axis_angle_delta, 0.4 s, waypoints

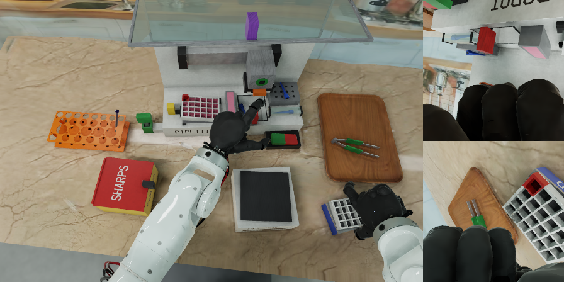R 330 -375 89, 6 -41 -91, -99 -14 0, 89, tips -67 -88 182, -53 -211 202, -24 -119 108, -11 -113 98, 0 -120 88. L 507 -78 133, 36 -72 -59, 92 18 34, 75, tips -75 107 198, -62 197 196, -32 128 106, -16 126 95, -5 130 83. Camera 164 13 777, 41 3 -91, 9 -100 1

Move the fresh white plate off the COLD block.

right position: -0.1 -0.2 -2.7; rotation: 0.68 0.07 -0.73 0.8; gripper: 8.8; thumb: 0.0 0.0 0.0; index: 0.0 0.0 0.0; ring: 0.0 0.0 0.0
left position: 0.0 0.0 0.0; rotation: 0.75 0.35 -0.56 0.1; gripper: 7.7; thumb: 0.1 0.0 0.0; index: 0.1 -0.1 0.0
